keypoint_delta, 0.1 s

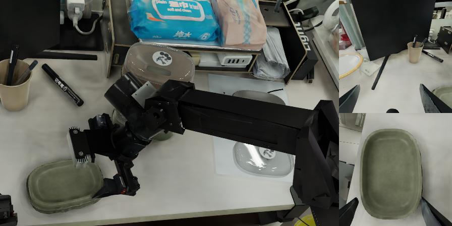R 9 735 426, -49 85 -18, -34 0 94, 87. L -195 629 319, -29 13 95, 96 4 29, 88. Camera 772, 17 76 62, 98 -21 0

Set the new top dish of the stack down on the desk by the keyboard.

R520474500495501500497498510 L500500500
